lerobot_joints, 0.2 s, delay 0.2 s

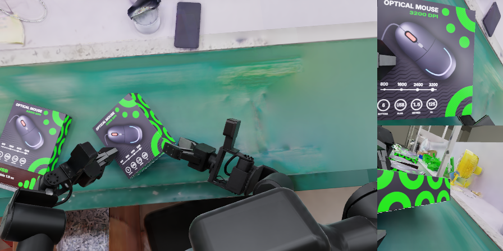R joints 30 -3 19 -117 -53 29 7, 299 66 94, 65 72 -22, 15 -40 -90, 96. L joints 25 52 2 -121 12 24 -49, 320 230 73, 27 -66 -70, -92 -38 -1, 0. Camera 158 56 1080, 17 -5 -98, -29 -96 0
{"right_j1.pos": 29.6, "right_j2.pos": -2.5, "right_j3.pos": 19.5, "right_j4.pos": -116.8, "right_j5.pos": -52.9, "right_j6.pos": 28.8, "right_j7.pos": 6.8, "right_grip.pos": 90, "left_j1.pos": 25.2, "left_j2.pos": 52.3, "left_j3.pos": 1.8, "left_j4.pos": -120.9, "left_j5.pos": 11.8, "left_j6.pos": 23.6, "left_j7.pos": -48.8, "left_grip.pos": 0}

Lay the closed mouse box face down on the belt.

{"right_j1.pos": 25.6, "right_j2.pos": -6.2, "right_j3.pos": 24.1, "right_j4.pos": -113.8, "right_j5.pos": -56.6, "right_j6.pos": 24.0, "right_j7.pos": 3.7, "right_grip.pos": 90, "left_j1.pos": 25.6, "left_j2.pos": 52.2, "left_j3.pos": 1.5, "left_j4.pos": -120.5, "left_j5.pos": 11.4, "left_j6.pos": 24.2, "left_j7.pos": -48.4, "left_grip.pos": 0}
